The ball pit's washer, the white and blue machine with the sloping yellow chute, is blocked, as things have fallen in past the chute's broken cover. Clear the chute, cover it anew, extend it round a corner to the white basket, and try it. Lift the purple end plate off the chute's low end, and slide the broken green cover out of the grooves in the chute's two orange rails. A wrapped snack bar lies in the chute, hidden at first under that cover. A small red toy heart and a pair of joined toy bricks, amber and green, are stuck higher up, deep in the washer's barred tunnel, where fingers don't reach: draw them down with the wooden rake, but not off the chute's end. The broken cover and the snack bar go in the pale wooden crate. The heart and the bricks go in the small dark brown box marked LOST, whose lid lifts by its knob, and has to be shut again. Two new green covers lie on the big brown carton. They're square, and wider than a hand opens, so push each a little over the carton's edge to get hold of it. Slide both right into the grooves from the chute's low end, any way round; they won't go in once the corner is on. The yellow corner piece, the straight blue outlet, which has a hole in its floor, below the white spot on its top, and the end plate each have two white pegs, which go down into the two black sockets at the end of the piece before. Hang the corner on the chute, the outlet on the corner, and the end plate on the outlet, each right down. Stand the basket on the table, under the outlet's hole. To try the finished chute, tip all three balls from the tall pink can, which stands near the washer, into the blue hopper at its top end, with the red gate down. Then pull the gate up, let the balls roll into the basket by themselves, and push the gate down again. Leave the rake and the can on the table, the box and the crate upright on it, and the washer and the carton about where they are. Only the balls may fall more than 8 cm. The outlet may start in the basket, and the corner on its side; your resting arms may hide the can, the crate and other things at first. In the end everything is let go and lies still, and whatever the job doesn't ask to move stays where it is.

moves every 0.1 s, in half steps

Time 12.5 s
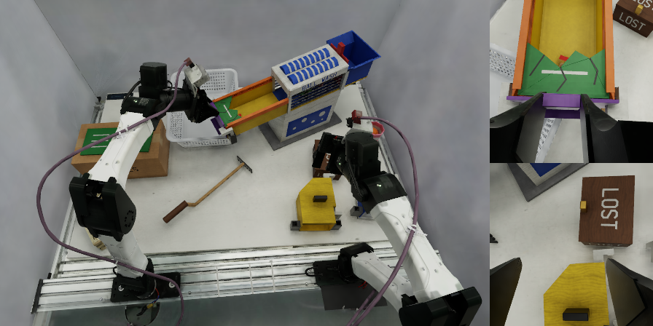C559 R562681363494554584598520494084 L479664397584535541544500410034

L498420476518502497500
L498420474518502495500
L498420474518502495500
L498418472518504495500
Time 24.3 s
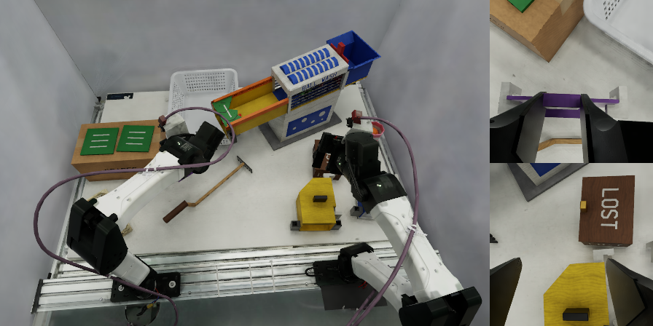C559 R562681363494554584598520494084 L448689369446555563577504563034

L442574492523462515490
L444572492523466517490
L452570495519472517490
L458558499517478517490
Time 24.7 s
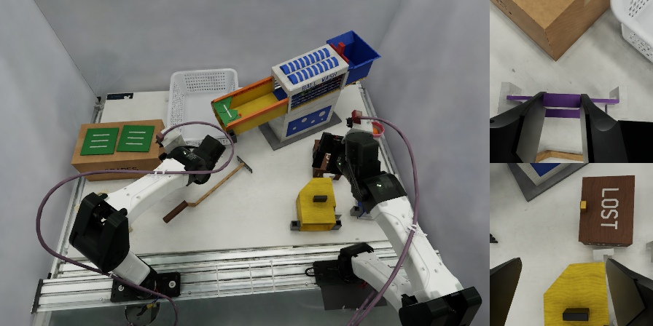C559 R562681363494554584598520494084 L444700367439552560569499572034

L462544502513482517490
L464534502511486519490
L466528502509488519490
L466532500507490520490
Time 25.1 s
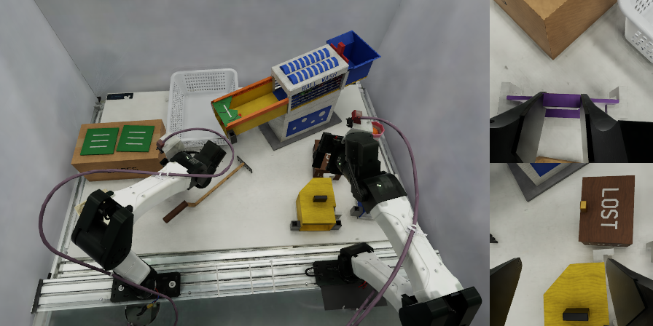C559 R562681363494554584598520494084 L444704367438551560567495574034

L464532498503490522490
L466526498503492522490
L466524498503492522490
L464524496503492522490
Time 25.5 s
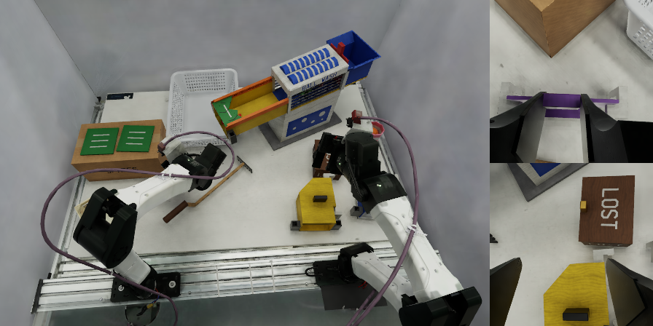C559 R562681363494554584598520494084 L444707367438550560567494574034

L464522496501492522490
L464524496500492524490
L464526494500492524490
L462524494500492524490
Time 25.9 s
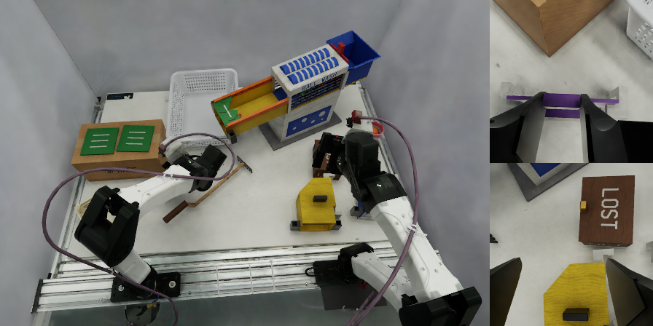C559 R562681363494554584598520494084 L444709368438549561567493574034

L462520492498492524490
L465520490497492522490
L465520490497492522490
L467520490497492522490
L467520490497492522490
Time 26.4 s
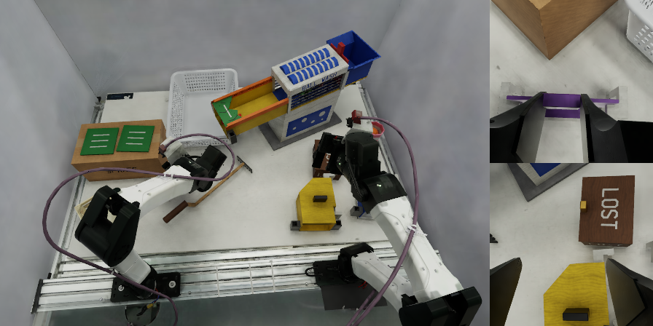C559 R562681363494554584598520494084 L444709368437548561567493574034

L467520490497492520490
L467520488495492520490
L467520488495492520490
L467518488495492520490
L467520488495494520490
L467520488495492520490
L467520488495492520490
L467520488495494520490
L467520488495494520490
L467520488495492520490
L467520488495492520490
L467520488495492520490
L467520488495492520490
L467520488495492520490
L467520488495492520490
L467520488495492520490
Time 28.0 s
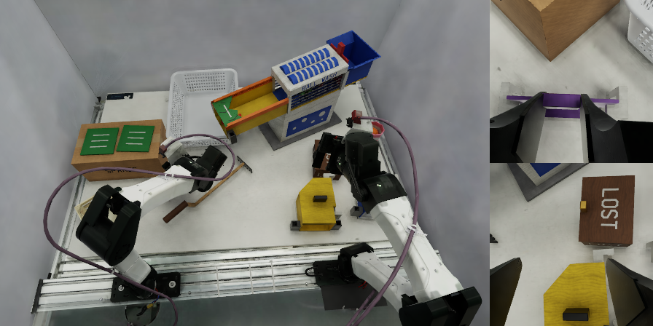C559 R562681363494554584598520494084 L443709368435546560566494575034

L469518488495494518490
L475516488495496514490
L481514489494498508490
L489512491494498504490
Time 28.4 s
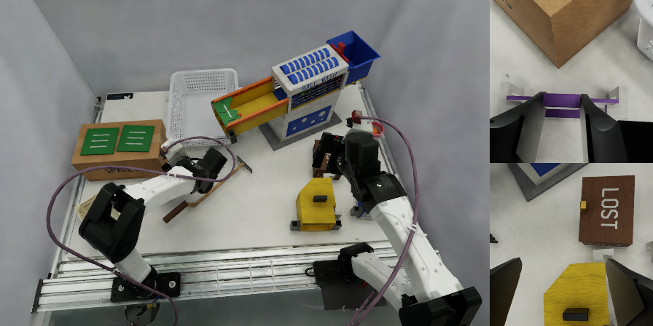C559 R562681363494554584598520494084 L441710368432543559565498576034

L490510493494498502490
L490510493494498502490
L490510493494498502530
L490510493494498502530
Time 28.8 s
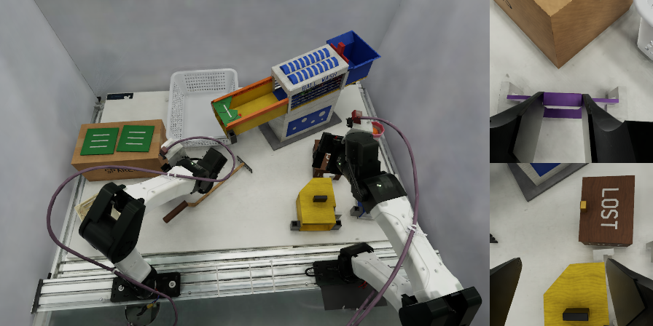C559 R562681363494554584598520494084 L440710368431543559565498576049

L501492486494500502525
L513470479
L530448476
L543426479
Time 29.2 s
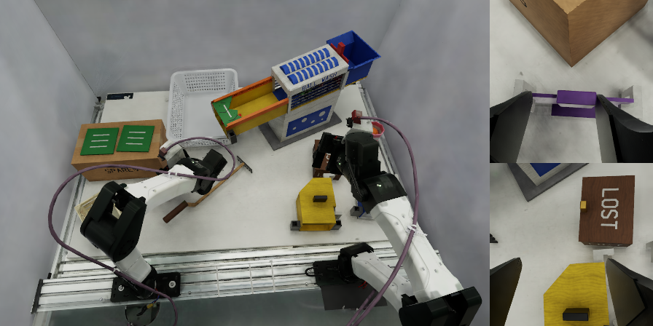C559 R562681363494554584598520494084 L440709365429543556563503578062

L563396490506506494500
L568382496508504495500
L571372511508506497520
L573372523508506499520
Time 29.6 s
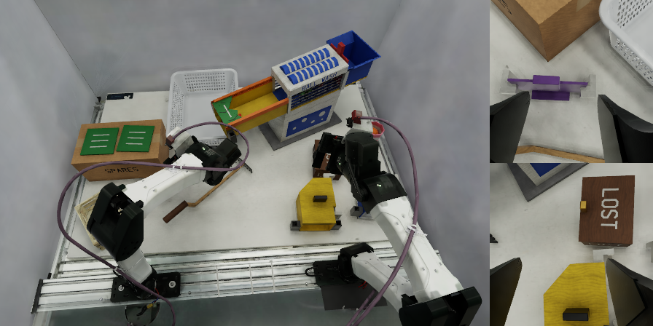C559 R562681363494554584598520494084 L451693367433544560565494576074

L570378530508508501515
L570376538508510501500
L571380547510514503500
L575382555510518507500
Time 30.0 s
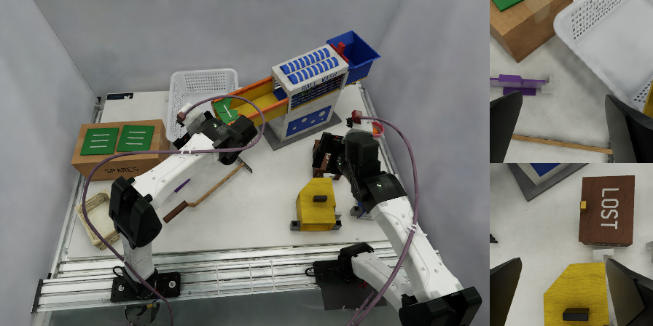C559 R562681363494554584598520494084 L464676376437543565566486574082

L573408555505526512500
L571432553499530516500
L567450548495534520500
L577450557497538510500
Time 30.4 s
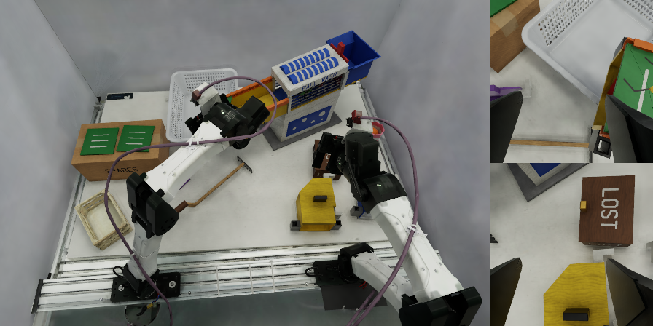C559 R562681363494554584598520494084 L473669385443541571575491566082

L581452557500540502500
L579454551500540494500
L566460534503532492500
L556472534505530490500
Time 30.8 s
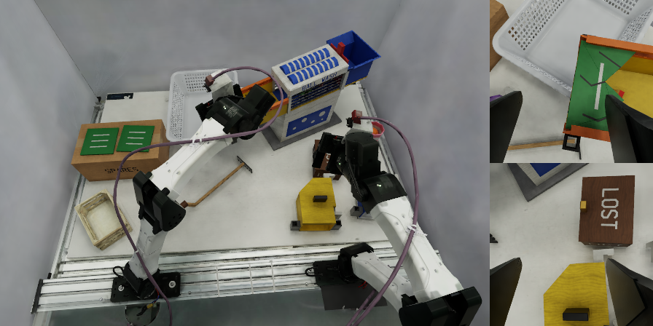C559 R562681363494554584598520494084 L481666391453542577583492555082

L548482533505526490500
L544488537507524488500
L536482534507520488500
L528478532509518489500
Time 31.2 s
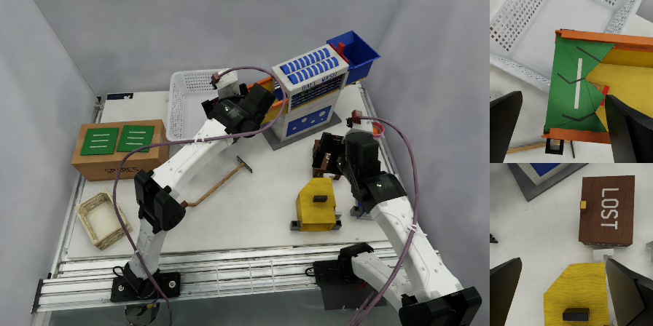C559 R562681363494554584598520494084 L485669396459543580587492548082

L522476525509514489500
L519482521509512491500
L513482517509510491500
L511480515509510491500
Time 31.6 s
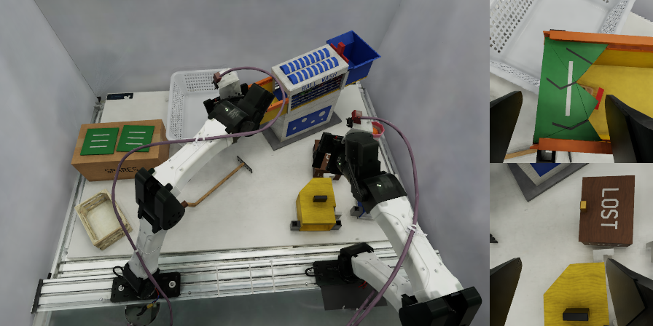C559 R562681363494554584598520494084 L486671398462544581588492546082

L509472513509508491500
L509458509511508489500
L510452505513508489500
L510452503511506489500
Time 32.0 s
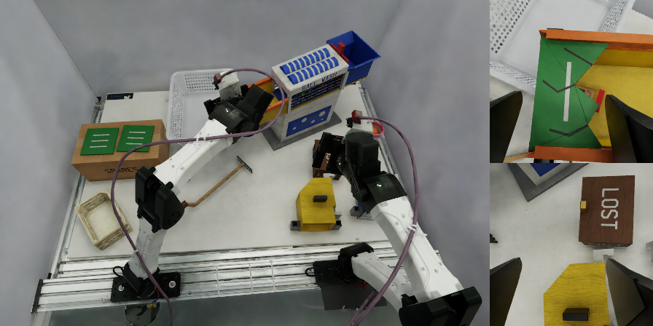C559 R562681363494554584598520494084 L486674399462544581589493545082

L508452501511506489500
L508448501511506489500
L508448501511506489500
L508448501511506489500
L508448501511506489500
L508448501511506489500
L506448500511506489500
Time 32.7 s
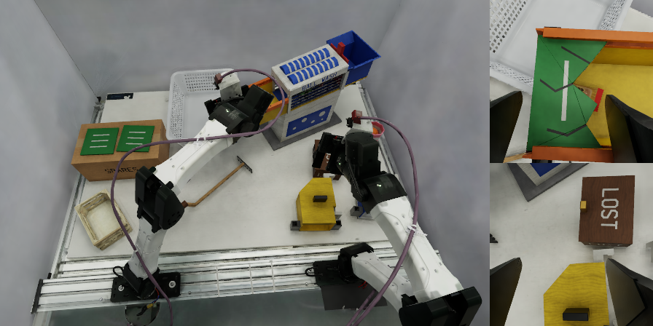C559 R562681363494554584598520494084 L487674400464545582589492544082

L504450500511504491500
L502460500508502493500
L502474500506500494500
L504484502504500496500
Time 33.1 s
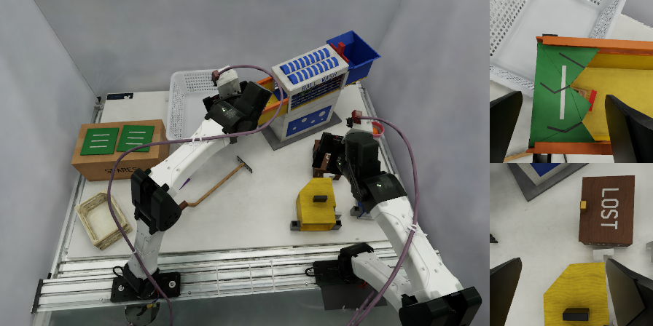C559 R562681363494554584598520494084 L487670399466543583590488543082

L502486502
L502486502
L502486502
L502486502
L504486502
L502486502
L502486502
L502488500
L502488500
L502490502
L502490500
L499500508
L497510516
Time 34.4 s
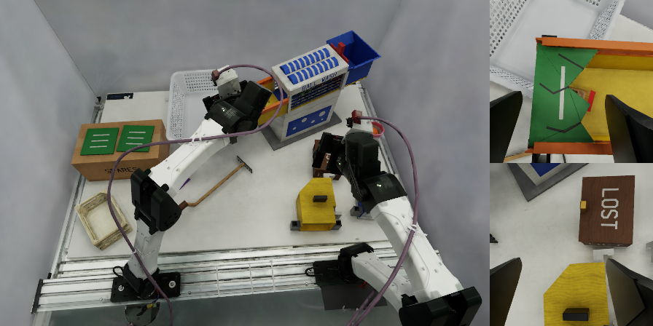C559 R562681363494554584598520494084 L487669400466543584589487543082

L495520520
L493528520
L495526516
L499514510
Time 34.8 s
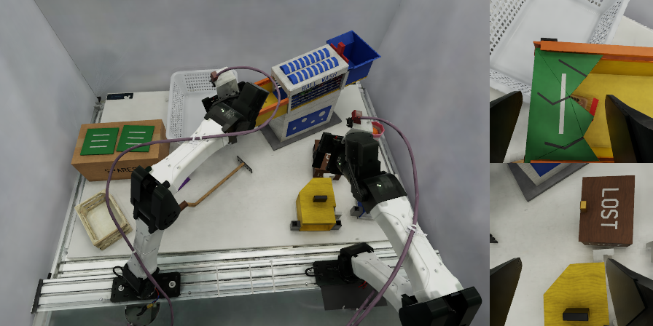C559 R562681363494554584598520494084 L485673403465543583589487543082

L501510510
L499512508
L496512508
L496514508
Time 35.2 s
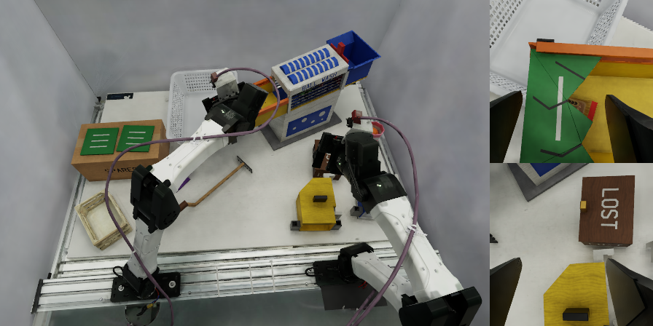C559 R562681363494554584598520494084 L485675404466543584589487543082

L496512508
L498508506
L500506502
L500504500
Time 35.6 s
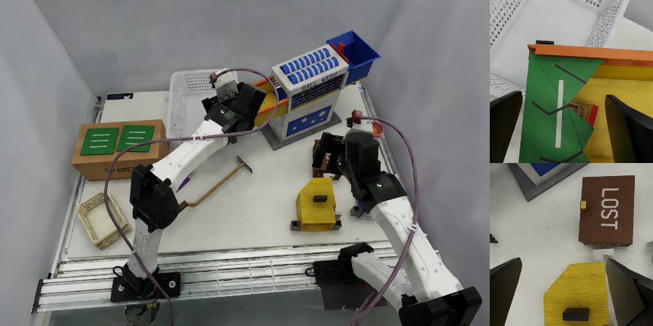C559 R562681363494554584598520494084 L485676405466543584589486543082

hold
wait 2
L498504498
hold
hold
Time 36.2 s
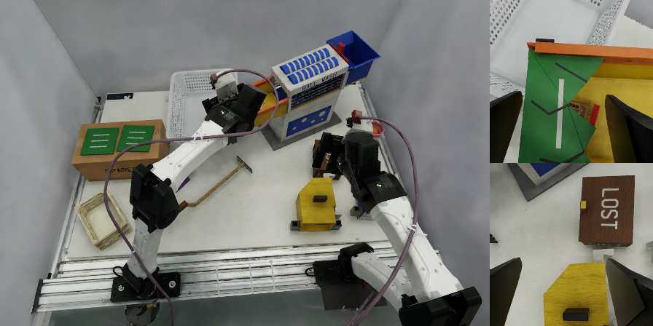C559 R562681363494554584598520494084 L485677405466543584589487543082

L500496500
L500496500
L500496498
L498496498
L498496498
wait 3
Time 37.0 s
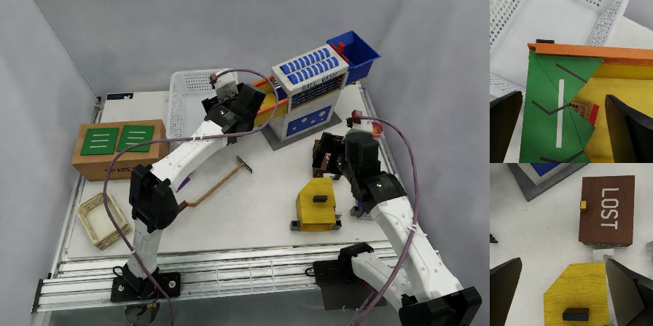C559 R562681363494554584598520494084 L485676405466543584589486543082

hold
L500500500500500500495
L500500502500500500495
L500500502500500500491
L500500502500500500491
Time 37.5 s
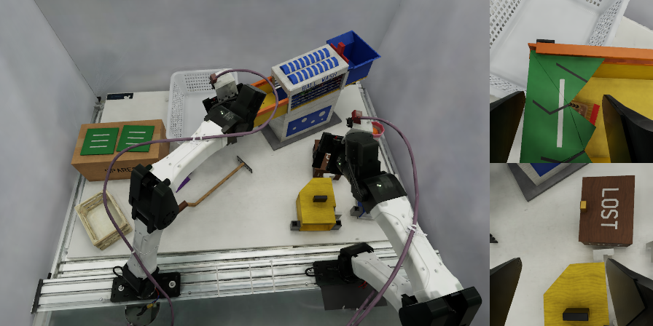C559 R562681363494554584598520494084 L485676405466543584589486543074

L502500500500500500491
L500500500500500500491
L500500502500500500491
L500500502500500500491
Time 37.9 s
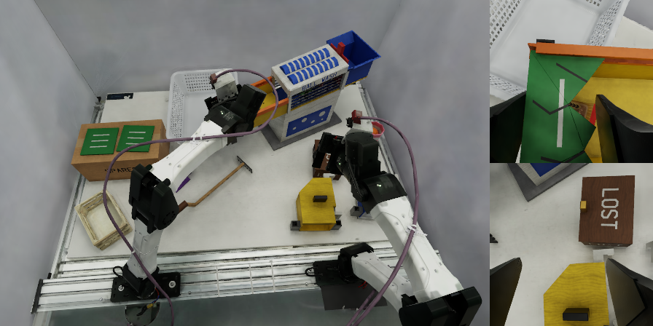C559 R562681363494554584598520494084 L485676405466543584589486543062

L500500500500500500491
L500500500500500500491
L500500500500500500491
L500500502500500500495
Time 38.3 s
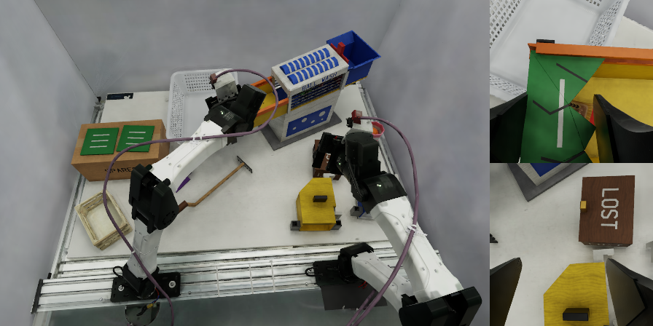C559 R562681363494554584598520494084 L485676405466543584589487543059

L484502493500500500495
L469502486500500500495
L449506477500500500506
L442506474
